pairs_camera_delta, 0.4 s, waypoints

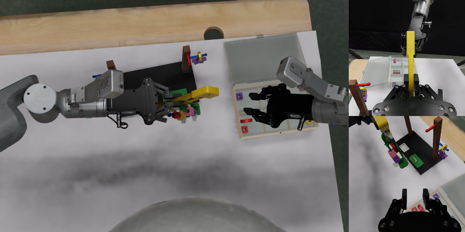R 165 -24 1019, -78 -7 63, 37 -86 37, 28. L 3 -31 975, 99 -3 14, 7 97 -24, 8. Camera 1190, 0 -19 -98

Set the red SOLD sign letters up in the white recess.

R: position x=+15 y=-7 z=+26 rotation rx=-7.0 ry=+10.9 rz=+10.7 grip=+1 | L: position x=-8 y=-10 z=+9 rotation rx=-0.8 ry=-11.4 rz=+0.7 grip=-8
